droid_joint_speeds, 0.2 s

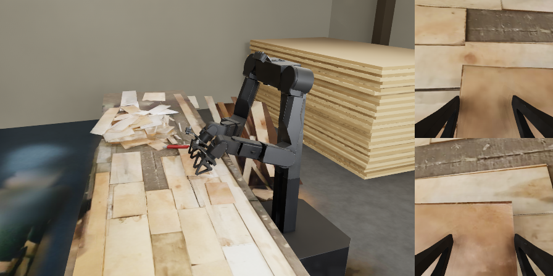R joints -21 -1 49 -88 -3 -60 67, 456 -16 60, 65 -4 -76, -18 -98 -10, 78. L joints 14 -7 -3 94 14 -4 -66, 497 189 69, 65 -17 -74, -18 -98 7, 63. Camera 997 1682 798, -33 -88 -34, -94 35 0

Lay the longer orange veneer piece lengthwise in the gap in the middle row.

[-0.36, -0.07, -0.29, 0.57, -0.56, 0.38, -0.44, 0.23, 0.50, 0.09, -0.08, -0.72, -0.09, 0.02, 0.18, 0.38]
